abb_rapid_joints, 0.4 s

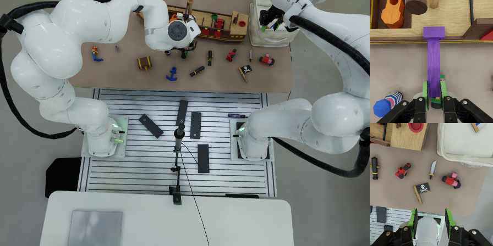R joints 18 -30 -11 -132 -6 100 2, 388 -381 252, 0 0 -100, 17 -99 0, 48. L joints -4 7 -44 -131 50 150 -79, 424 -14 68, 49 -7 -87, -15 -99 -1, 21. Camera -240 -26 1003, 25 0 -97, 3 -100 1
T_ROB_R: MoveAbsJ [18.0,-29.9,-11.2,-131.5,-6.2,100.2,2.1], vmax, fine, tool0;
T_ROB_R: g_MoveTo 48.3;
T_ROB_L: MoveAbsJ [-4.1,7.1,-43.9,-131.0,49.6,149.8,-79.2], vmax, fine, tool0;
T_ROB_L: g_MoveTo 20.9;

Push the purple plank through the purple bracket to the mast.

T_ROB_R: g_MoveTo 47.9;
T_ROB_L: MoveAbsJ [-4.3,10.5,-42.7,-127.5,51.6,148.6,-78.7], vmax, fine, tool0;
T_ROB_L: g_MoveTo 0.0;
